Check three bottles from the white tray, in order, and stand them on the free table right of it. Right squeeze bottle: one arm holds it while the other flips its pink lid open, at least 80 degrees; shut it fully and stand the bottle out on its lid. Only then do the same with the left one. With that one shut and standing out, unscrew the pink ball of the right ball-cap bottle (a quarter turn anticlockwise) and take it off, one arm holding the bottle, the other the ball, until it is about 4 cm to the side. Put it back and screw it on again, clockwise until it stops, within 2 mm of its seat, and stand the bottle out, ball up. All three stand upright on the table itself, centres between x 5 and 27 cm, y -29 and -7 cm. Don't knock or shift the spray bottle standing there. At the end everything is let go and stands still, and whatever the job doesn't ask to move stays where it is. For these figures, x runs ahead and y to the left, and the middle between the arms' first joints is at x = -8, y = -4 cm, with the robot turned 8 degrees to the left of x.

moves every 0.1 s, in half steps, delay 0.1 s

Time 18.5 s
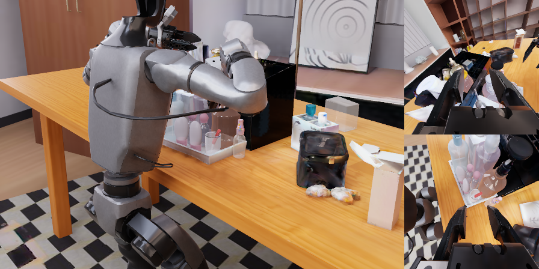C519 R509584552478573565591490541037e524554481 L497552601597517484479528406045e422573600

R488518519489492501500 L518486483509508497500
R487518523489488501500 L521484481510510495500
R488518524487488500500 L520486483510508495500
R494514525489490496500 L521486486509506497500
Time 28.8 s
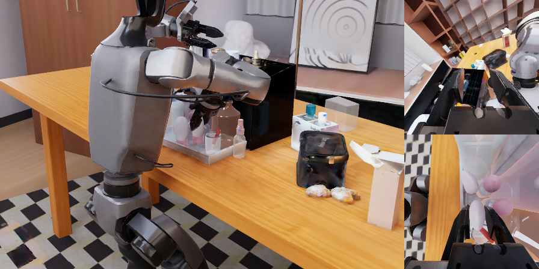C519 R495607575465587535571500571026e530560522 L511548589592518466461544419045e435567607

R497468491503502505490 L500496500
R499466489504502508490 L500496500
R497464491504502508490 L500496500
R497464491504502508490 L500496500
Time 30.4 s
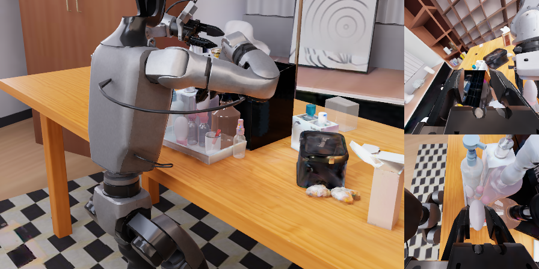C519 R499586570457574552578502562026e533555507 L512547588592518466461550422045e435567607

R504468489513508519490 L501502498513502498500
R502476492510504514490 L500504500509500499500
R502476492510504514490 L501504498508500500500
R505474491512506516490 L501504498511502499500
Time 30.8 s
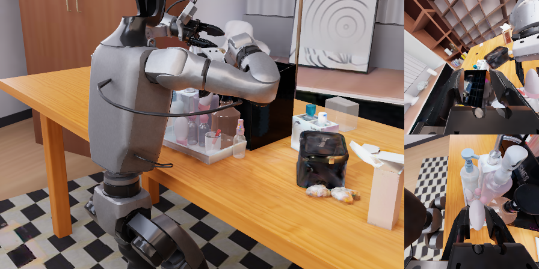C519 R501581569454567559581504558026e532555500 L512547588592518466461555426045e435566607

R510472487513510519490 L503504499513502498500
R507470490514508517490 L503504499511502497500
R507468492516508517490 L503504499511500499500
R507468492515508519490 L503506499513502500500
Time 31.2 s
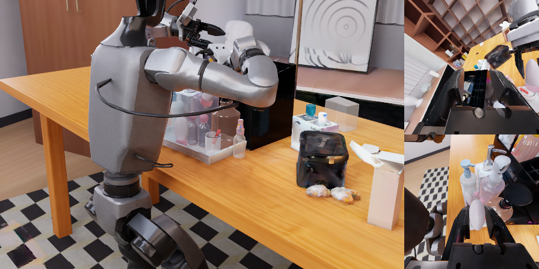C519 R503577567453558566584507554026e530556494 L512547587592519465461559429045e435566607

R509466490517510520490 L503506499513502498500
R509470492516508517490 L501504498511502497500
R510470495516508517490 L503502499511500497500
R512468495517508520490 L503504499513502498500
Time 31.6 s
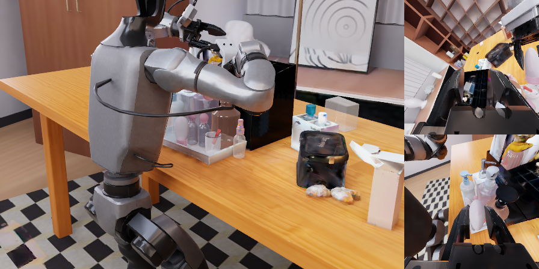C519 R505572565452547574586511550026e528556487 L513548587592519465461564433045e435566607

R516466495518512522490 L503506499515502498500
R514472496514510517490 L501502498513502498500
R515470500514510517490 L500504500511500499500
R516470501515510519490 L501502498513502498500
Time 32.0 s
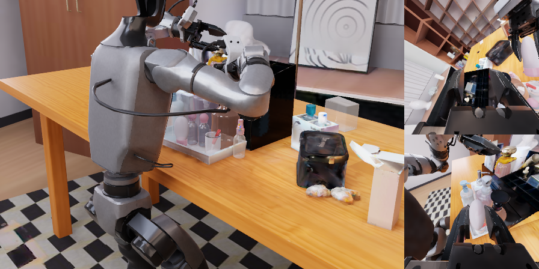C519 R507568565452536580588514546026e525557483 L513548586592520465461568438045e435566607

R521470500518512524490 L503504497516502497500
R522468503519514525490 L503504497516502497500
R522468505521514526490 L503504497516502497500
R524470505519514525490 L501502496516502497500
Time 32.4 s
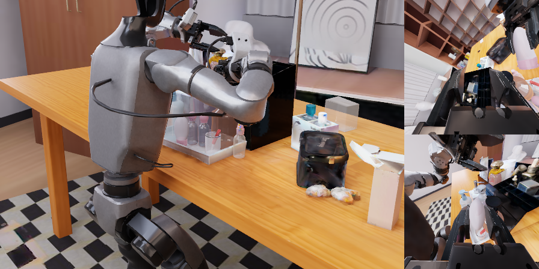C519 R511563565455522586589520541026e524560481 L514549586592521466462573443045e435566607

R525472508519514525490 L501502496516502497500
R524474510518514524490 L501502496516502497500
R524476512518514524490 L503502497516504497500
R524480512518514524490 L503504497515504498500
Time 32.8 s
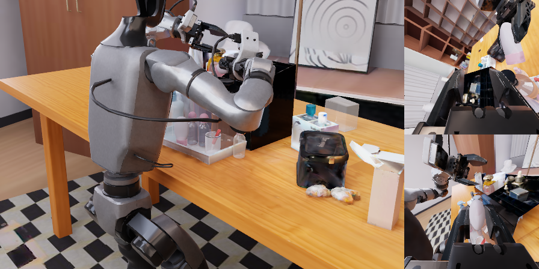C519 R515558567460506592589527537026e522564481 L514549585592522466463578450045e435565607

R524482512516512522490 L503504499515502498500
R522486511514512521490 L502504501513500498500
R518490510511510518490 L502502501511500497500
R513490510511508518490 L503502499511502499500
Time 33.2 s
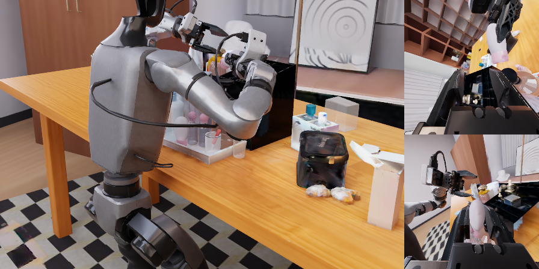C519 R519554570467493594589532533026e521569483 L514549584591523466463582456045e435565607

R514492509509506518490 L502502501511500499500
R512492508508506515490 L500502500509500499500
R510492507508506513490e493524515 L501504503509500499500
R508492507508504513490e493526515 L500502500509500499500
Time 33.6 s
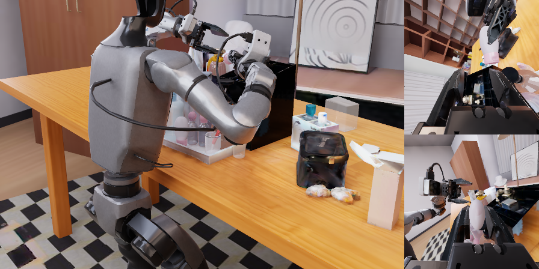C519 R521553572473485595587537531026e521572485 L515549584591523466464585461045e435565607

R508494507507504511490 L502504501506500500500
R507498504502504507490 L499502502506500500500
R505498504504504508490 L500502500
R505496504504502508490 L500502500506500500500
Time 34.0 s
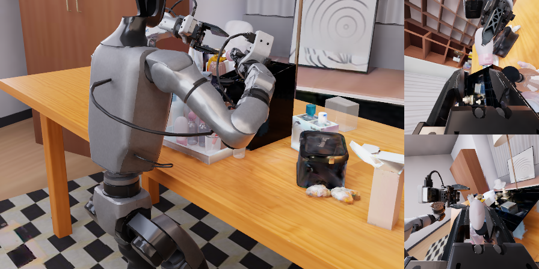C519 R523551573477480595586541530026e520575487 L515550584591524466464586464045e435565607

R503494503506502508490
R505496506504502508490 L502502501506500500500
R503496505506502508490 L500500500507500498500
R503498505505502510490 L500500500507502498500
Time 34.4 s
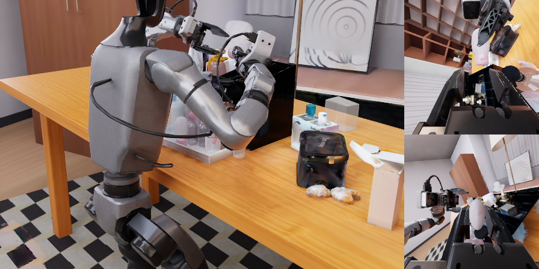C519 R524550574480476595586542529026e520577488 L515550584591524467464587465045e435564607

R503498503505502510490
R503498503504502508490 L499502502
R503498505504502508490 L501504503504498501500
R503498505504502508490e491518514 L501504503506498500500
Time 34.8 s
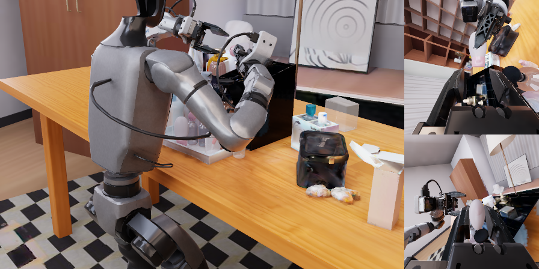C519 R525549574483472594585544529026e519578489 L515550583591524466465588468045e435564607

R503498505504502508490e491518514 L501504503
hold
hold
R496502501
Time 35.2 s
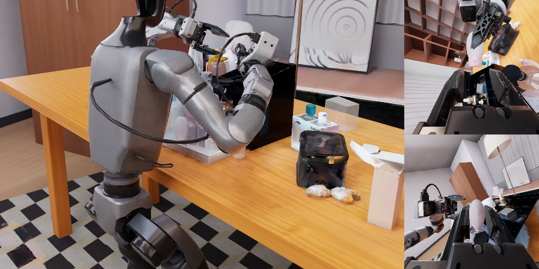C519 R526549575485470594584546528026e518580491 L515550584591524467465588469045e435564607

R496502501
R496500501
R496500499
R496502499
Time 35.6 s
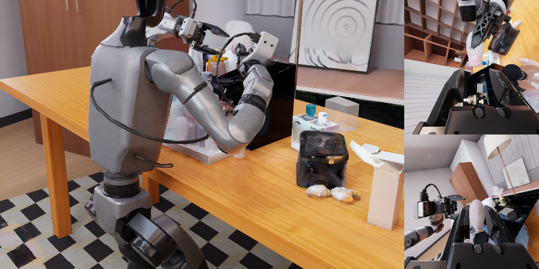C519 R526549575485470594584546528026e518580491 L515550584591525467465589470045e435564607

R496502499
R496502499
R496502499
R496502499
R496502499
R496502499
L508502500500502500500
L515504498
L519506500500504500500
L516508501
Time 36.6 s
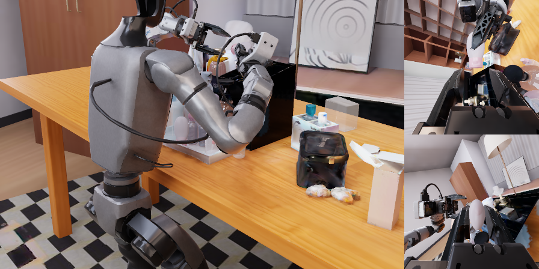C519 R526549575485470594584547528026e518580491 L516550583591524466465589471045e437564608

L516508501497504501500
L515506498
L515504500
L513504500
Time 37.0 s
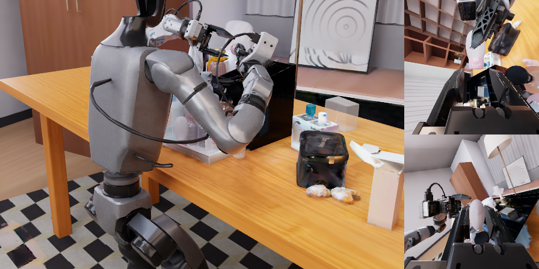C519 R526549575485470594584547528026e518580491 L519551583590524465465589471045e439565608

L511504499500502500500
L511504499
L509502499
L509502497
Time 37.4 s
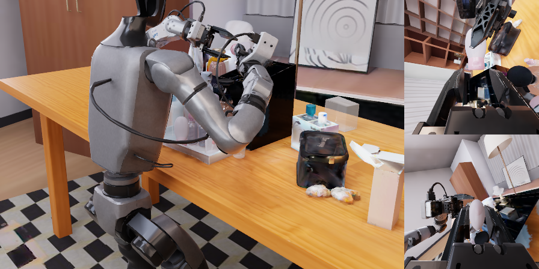C519 R526549575485470594584547528026e518580491 L521552583590525464464589471045e441565608

L509502497
L511502497
L511500499
L511500499
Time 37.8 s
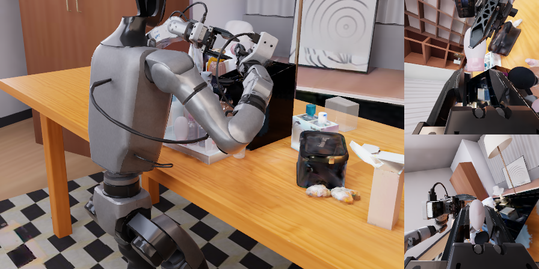C519 R526549575485470594584547528026e518580491 L522553583590525464464589472045e442566607

L511500499
L511500499
L509500499
L509500499
